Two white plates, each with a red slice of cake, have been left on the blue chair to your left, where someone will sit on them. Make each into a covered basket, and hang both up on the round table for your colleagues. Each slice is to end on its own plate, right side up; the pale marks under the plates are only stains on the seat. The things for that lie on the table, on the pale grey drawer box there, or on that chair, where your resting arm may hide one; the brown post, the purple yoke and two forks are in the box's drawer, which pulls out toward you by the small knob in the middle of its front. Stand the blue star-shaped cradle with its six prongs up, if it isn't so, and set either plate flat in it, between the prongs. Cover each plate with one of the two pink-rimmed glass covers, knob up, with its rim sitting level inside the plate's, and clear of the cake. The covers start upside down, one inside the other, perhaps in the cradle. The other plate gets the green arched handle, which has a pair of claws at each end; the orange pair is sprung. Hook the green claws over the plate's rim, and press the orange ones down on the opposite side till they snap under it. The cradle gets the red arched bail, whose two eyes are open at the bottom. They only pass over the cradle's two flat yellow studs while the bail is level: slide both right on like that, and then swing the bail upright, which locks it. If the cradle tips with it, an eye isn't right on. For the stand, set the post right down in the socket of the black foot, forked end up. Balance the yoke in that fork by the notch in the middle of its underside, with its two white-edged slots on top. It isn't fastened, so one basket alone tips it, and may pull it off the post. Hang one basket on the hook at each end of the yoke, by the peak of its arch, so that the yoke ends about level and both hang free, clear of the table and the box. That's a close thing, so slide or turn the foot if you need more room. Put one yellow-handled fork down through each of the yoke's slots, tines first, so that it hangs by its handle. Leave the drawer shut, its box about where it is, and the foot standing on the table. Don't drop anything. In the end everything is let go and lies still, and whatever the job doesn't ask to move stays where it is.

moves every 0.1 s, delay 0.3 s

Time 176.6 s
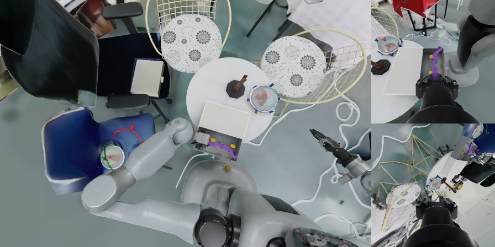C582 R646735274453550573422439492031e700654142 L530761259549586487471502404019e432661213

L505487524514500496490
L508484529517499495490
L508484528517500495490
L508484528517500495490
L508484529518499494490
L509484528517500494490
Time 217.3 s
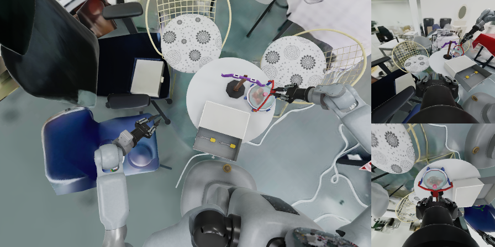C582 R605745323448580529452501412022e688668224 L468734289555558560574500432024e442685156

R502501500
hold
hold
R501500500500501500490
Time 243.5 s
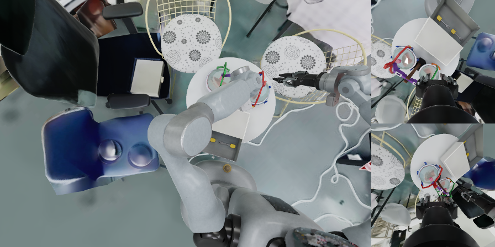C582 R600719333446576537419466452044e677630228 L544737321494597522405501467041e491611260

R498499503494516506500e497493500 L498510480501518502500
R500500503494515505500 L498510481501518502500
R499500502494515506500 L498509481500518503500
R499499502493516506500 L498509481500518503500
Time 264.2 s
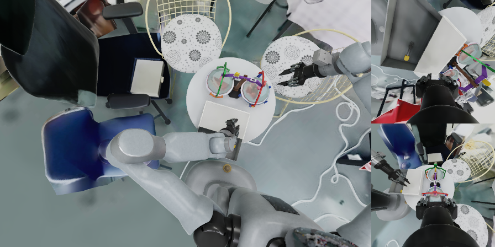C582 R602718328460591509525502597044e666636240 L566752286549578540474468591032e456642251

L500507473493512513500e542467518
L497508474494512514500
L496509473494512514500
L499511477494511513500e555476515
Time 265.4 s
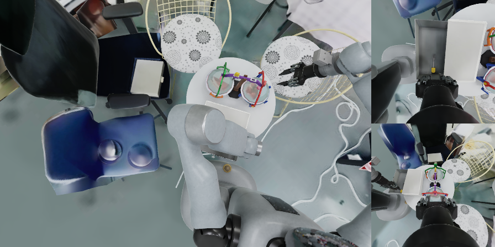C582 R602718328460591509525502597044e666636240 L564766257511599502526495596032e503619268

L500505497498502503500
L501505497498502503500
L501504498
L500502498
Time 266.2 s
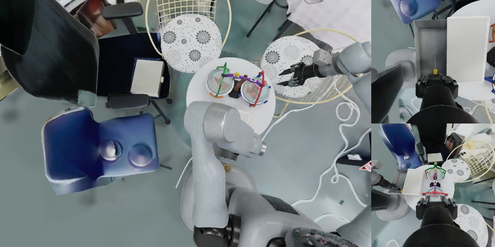C582 R602718328460591509525502597044e666636240 L564770255505600499531499595032e512621270

L501526501
L501525501
L501518502
L501509502500500500468
L500503501500500501468
L501500501500500500479
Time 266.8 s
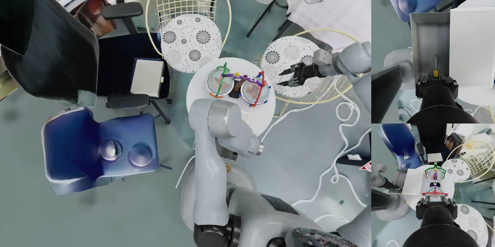C582 R602718328460591509525502597044e666636240 L564779255504600499531500595032e515627273

L500500500500500500482
L500500500500500500481
L500500500500500500481
L500493500
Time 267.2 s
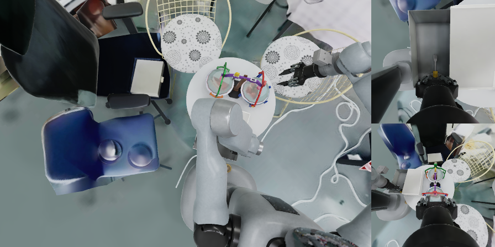C582 R602718328460591509525502597044e666636240 L564780256504600499531500595019e516628273

L500487500
L500474500
L500466499
L501462499
L501462498
L501477499
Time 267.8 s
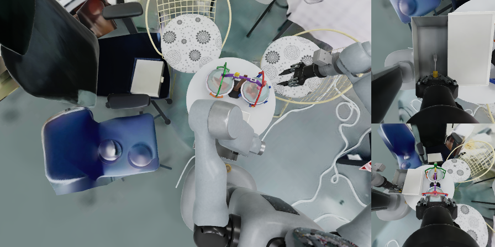C582 R602718328460591509525502597044e666636240 L564773256504600499532500595019e514623271

L500493499e500492495
L499500498e503497498
hold
hold
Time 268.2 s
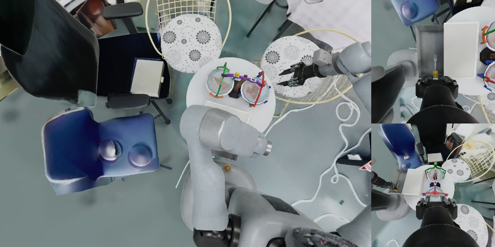C582 R602718328460591509525502597044e666636240 L565761256504600499532499595019e510613265

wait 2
L497488508501496494490
L495477516502493489490
L492476520503491487490e451485477
L493481519504490485490e452492477
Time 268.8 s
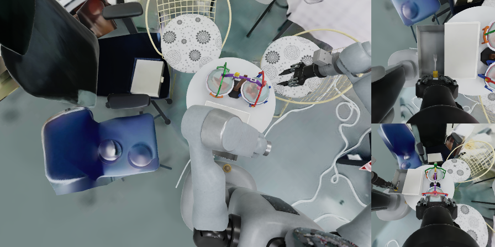C582 R602718328460591509525502597044e666636240 L565761256506600499531499595019e508612264

L491482519504489485490
L491482517503490485490
L493482519504490485490
L493483519505489486490
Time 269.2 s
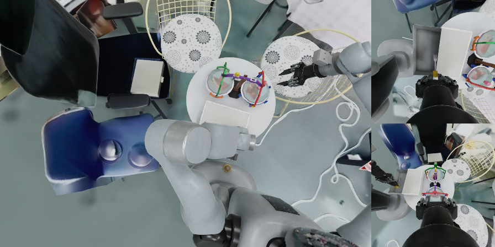C582 R602718328460591509525502597044e666636240 L562751265525596507517489598019e489608255

L494483518505489486490
L494483516505490485490
L494483517505490485490
L494484516505489485490
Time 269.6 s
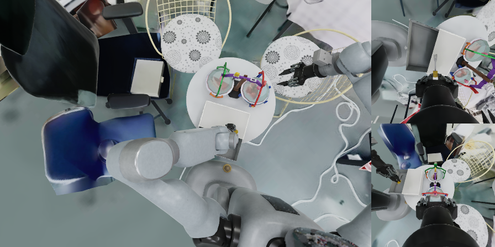C582 R602718328460591509525502597044e666636240 L559744274544588518499480598019e468611244

L496484517505489486490
L497484516505489486490
L499484518506489486490
L500485517505489485490
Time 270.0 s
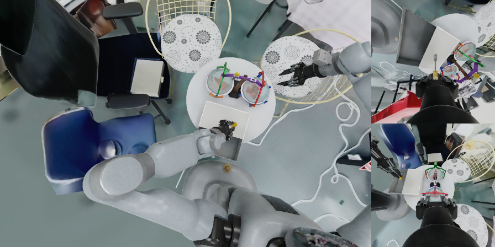C582 R602718328460591509525502597044e666636240 L557736282558575533479475594019e452619232

L503485519505490486490
L504486522506489487490
L507486525506488487490
L510487525506488486490
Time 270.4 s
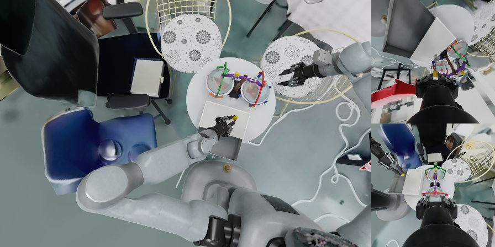C582 R602718328460591509525502597044e666636240 L557730288565560547461473588019e443628225

L513486528507488487490
L514487529506489488490
L517485529506489488490
L516486529506488489490
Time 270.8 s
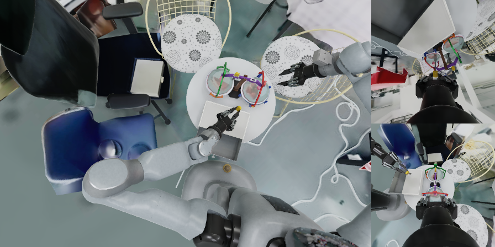C582 R602718328460591509525502597044e666636240 L560723300565540565439476576019e442640231

L512492516504493494490
L512491517503493494490
L514487526504489491490
L513490518504493493490e516520519
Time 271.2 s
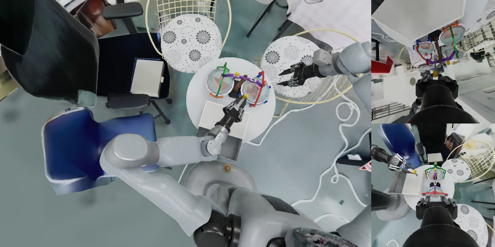C582 R602718328460591509525502597044e666636240 L565718311559525577425481563019e451643247

L512490518503492493490e514523517
L511486526504487491490
L515487518504492494490
L512492516502494496490e514521511
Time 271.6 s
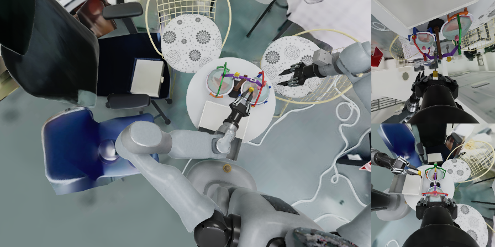C582 R602718328460591509525502597044e666636240 L571714319550514585415487552019e461649258

L508492519502492495490e512527509
L509491518502492494490
L508493515502494496490
L505496509501496498490e504519502
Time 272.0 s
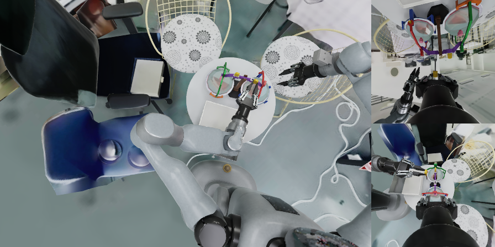C582 R602718328460591509525502597044e666636240 L575710327539507592408493540019e469657265

L503501507501497498490e501523500
L501503508501496498490
L502502509501496498490
L503501506501498498490
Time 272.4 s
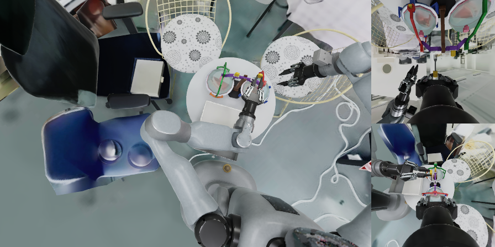C582 R602718328460591509525502597044e666636240 L579707331533503594406497533019e475664268

L501502506501498499490e503513500
L502503506500497499490e503514500
L502503506500497498490
L502501504
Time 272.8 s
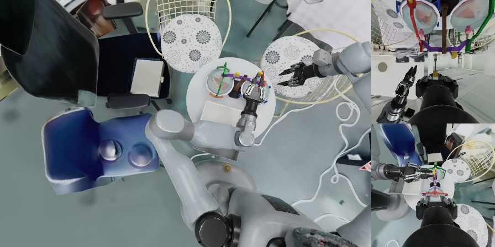C582 R602718328460591509525502597044e666636240 L579709334529501596404499529019e477669270

L500501502
hold
hold
hold
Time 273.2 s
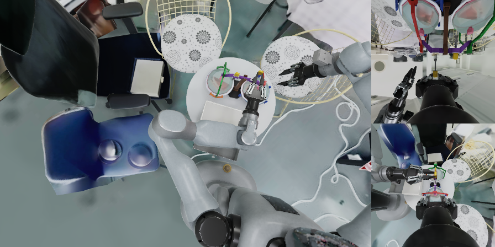C582 R602718328460591509525502597044e666636240 L580710336526501596404501526019e479672270

hold
L500500500
L500501498500501501490
L500504499
L500506499
L499505501
L500504503
L500504502
L500504500
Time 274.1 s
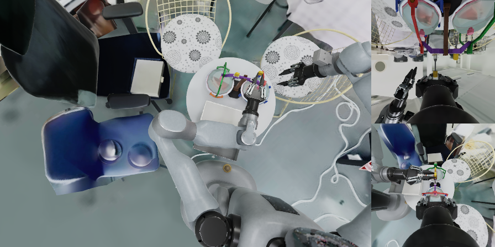C582 R602718328460591509525502597044e666636240 L581711335527501596404500527019e479673270

L500505499
L500505498
L500503499
hold
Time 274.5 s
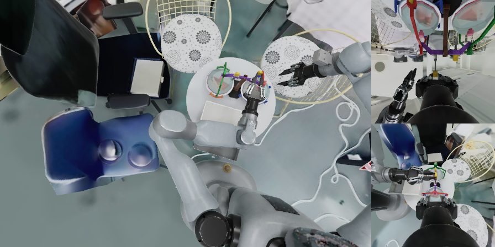C582 R602718328460591509525502597044e666636240 L580712336527501596404500527019e479673270

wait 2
L500513500
L500522500
L499520499
L499514500
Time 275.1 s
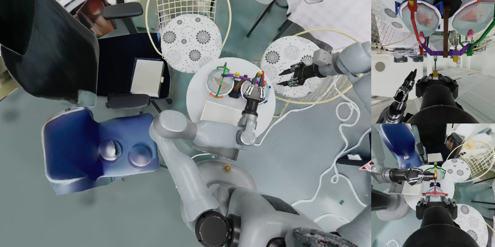C582 R602718328460591509525502597044e666636240 L581713336527500596404500527019e480674270

L500514500
L499515500
L499511500
L499508500
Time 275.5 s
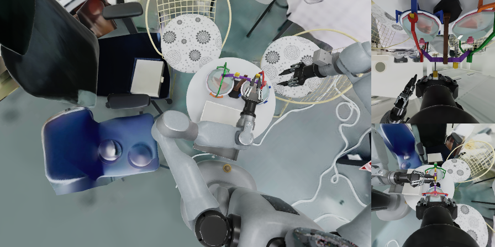C582 R602718328460591509525502597044e666636240 L581720335527501596404500527019e481678270

L500507500
L500506500
L500507500
L500507500
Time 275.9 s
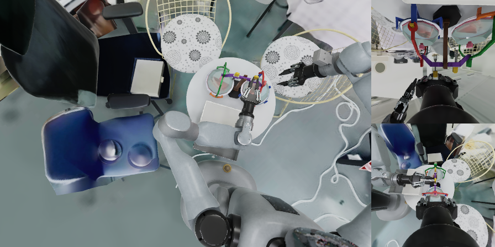C582 R602718328460591509525502597044e666636240 L581724335527501596404500527019e482680270

L500507499
L500505499
L499503500
hold
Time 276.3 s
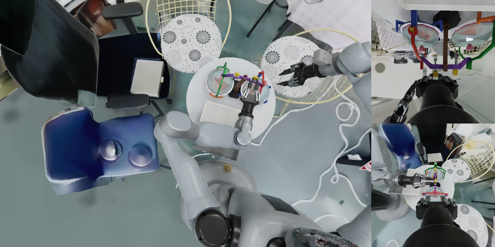C582 R602718328460591509525502597044e666636240 L581727336527501596404500527019e483681270

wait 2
R510504490502503503500 L500500500500500500514
R520508480503505507500 L499500500500500500514
R524509474502504508500 L499500500500500500512
R518510472503504508500 L497496490
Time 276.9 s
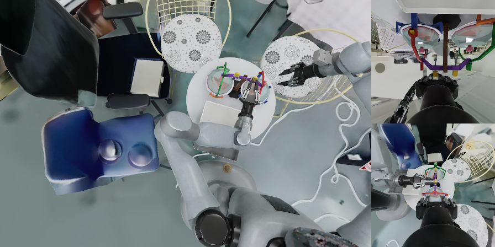C582 R602718328460591509525502597044e666636240 L581728335527501596404500527019e483682270

R517509472504506509500 L494492480
R518509472503506508500 L494492476
R516509472503506508500 L491494480495500498500
R516508471504507508500 L489496483491500496500
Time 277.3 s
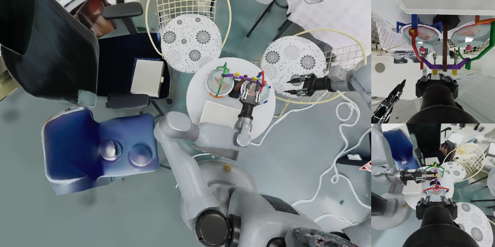C582 R612722319451585519534499594044e684641225 L580727333527500596404500527032e482682270

R517509472504507507500 L489494486491500496500
R515508472504507507500 L490498488489500495500
R516509471504508507500 L489502490487500494500
R514509474503507506500 L490501493489500495500
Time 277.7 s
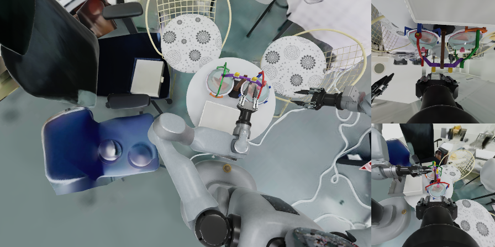C582 R621725309445578530545498589044e697647206 L576726325526508596404505526032e477679267

R513508473503508506500 L490501492489499495494
R516508472504510507500 L488503490487499494494
R513508476503508506500 L491501492490499494500
R511508475503508506500 L489501492490498494500
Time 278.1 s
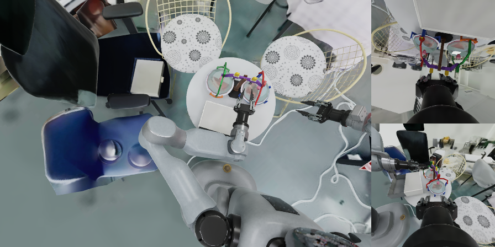C582 R627728300442571539554497584044e703652189 L572727322527521594404515524032e470675264

R514506473504511506500 L488504488487498493500
R511508477501509505500 L490500492491498494500
R508506477502508505500 L490501490491498494495
R514506474505512506500 L486505487487497492495
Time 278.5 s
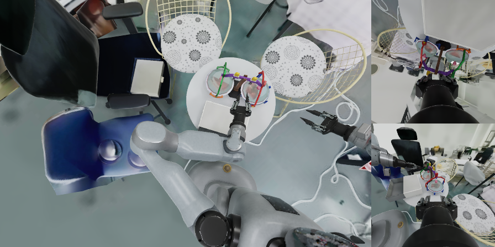C582 R635730290443562554567497574044e705657168 L566730318527537589406528517027e462672259

R511509478502509504500 L490501492492498494500e487490488
R507507478502508504500 L491501491492497494500e488490488
R513505475504512505500 L487507484487496492500
R510508479501509504500 L490502490492497494500
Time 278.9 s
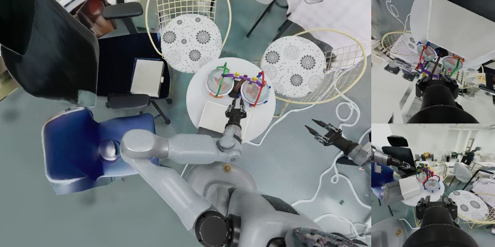C582 R641733281448556565578499563044e702660150 L562732314528548583408539508023e454670252

R499503492 L491502490492497494495
R498499500 L488506484487496491495
L484505483486494489494
L485505483487493489500e483489475
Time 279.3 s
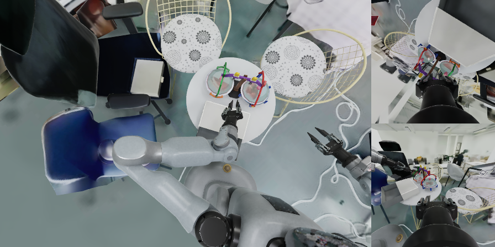C582 R645735274454551572585501553044e699661139 L557734310529557577412548498022e449667246

L486506482487493490495e486489476
L486506482487492490500
L486506482488492489500
L487505482488492489500
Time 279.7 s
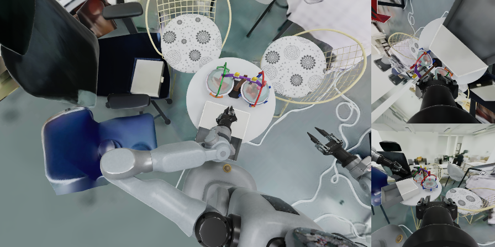C582 R645735274453551573585501553044e699661139 L552738302533567566422559479016e442665235

L487506482488491489500
L489505483489491489500
L489506481489490489495
L490505482489490489495
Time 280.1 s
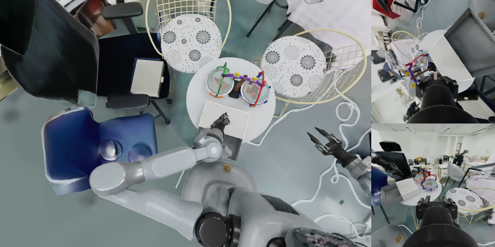C582 R645735274453551573585501553044e699661139 L546741295536573557436564458013e436663224

L491505482489490489500
L491505483489490489500
L492506482489490489500
L492506483489489490500
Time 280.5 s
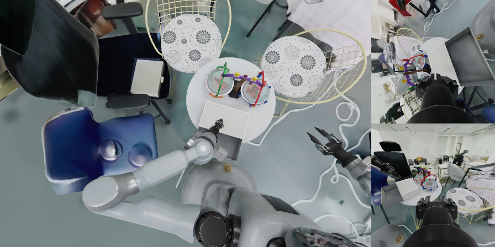C582 R645735274453551573585501553044e699661139 L542743287541576550455565439008e432662213

L493507482490489490500
L494506482490489489500e497502471
L493507481489489489500e498504469
L495507482490489489500
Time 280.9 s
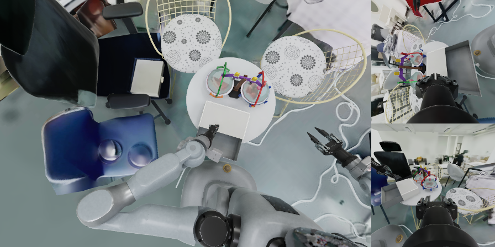C582 R645735274453551573585501553044e699661139 L538746280546577545476559423008e431660203

L495506484490488489500
L496506484490488489500
L496506484491488489492
L496507484490488489492
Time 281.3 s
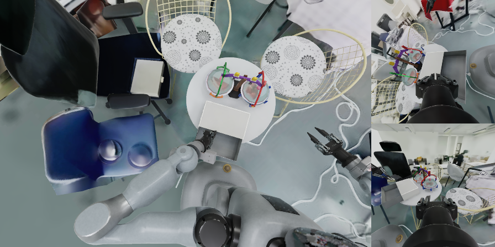C582 R645735274453551573585501553044e699661139 L536749273551575541498549413008e430660192

L496507484490488489500
L496507485491487489500
L496507484490487490500
L497507484490488490500e505504475
